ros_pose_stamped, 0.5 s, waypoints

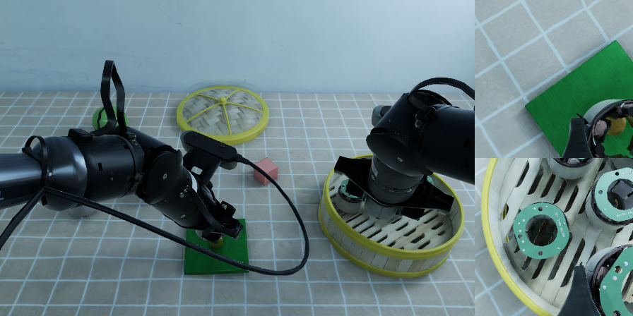R 373 -200 111, 40 -24 -89, -52 -85 -1, 46. L 363 56 73, 38 -25 -89, -56 -83 -1, 46. Camera 11 20 514, 75 -1 -67, -1 -100 1
right_pose: {position: {x: 0.3732, y: -0.2002, z: 0.1107}, orientation: {x: 0.935, y: -0.263, z: 0.231, w: 0.062}}
right_gripper: {position: 0.0462}
left_pose: {position: {x: 0.3627, y: 0.0561, z: 0.0734}, orientation: {x: 0.929, y: -0.286, z: 0.224, w: 0.065}}
left_gripper: {position: 0.0462}

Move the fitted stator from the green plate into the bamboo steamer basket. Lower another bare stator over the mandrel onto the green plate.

right_pose: {position: {x: 0.3732, y: -0.2092, z: 0.1143}, orientation: {x: 0.932, y: -0.263, z: 0.238, w: 0.075}}
right_gripper: {position: 0.0354}
left_pose: {position: {x: 0.3642, y: 0.0531, z: 0.0797}, orientation: {x: 0.928, y: -0.283, z: 0.233, w: 0.069}}
left_gripper: {position: 0.0349}
